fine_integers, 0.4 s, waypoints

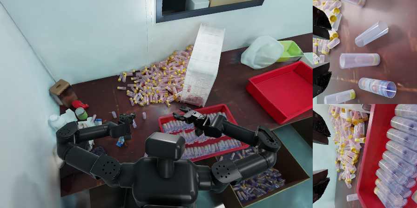R 497 -90 173, 64 54 -54, -64 77 1, 46. L 506 269 86, 72 10 -68, -16 99 -2, 43. Camera -184 32 1234, 57 2 -82, 4 -100 0
49698,-8951,17306,-7359,20465,4107,4634,50637,26903,8559,-1923,23139,599,4250

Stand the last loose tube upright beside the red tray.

49693,-8950,17300,-7348,20470,4095,4630,63169,25029,5300,-5140,25148,1557,4426
